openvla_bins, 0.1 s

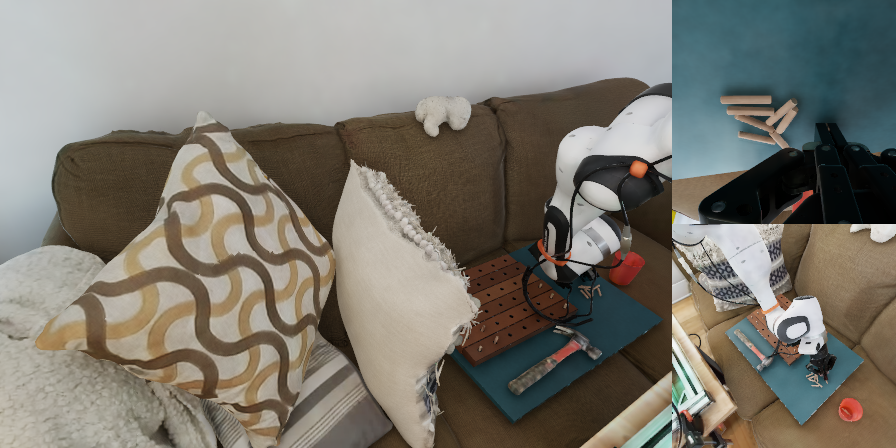R 718 152 1215, 52 60 60, -19 -61 77, 4. Camera 880, 5 -80 -60

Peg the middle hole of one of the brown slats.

127 122 124 127 127 129 0
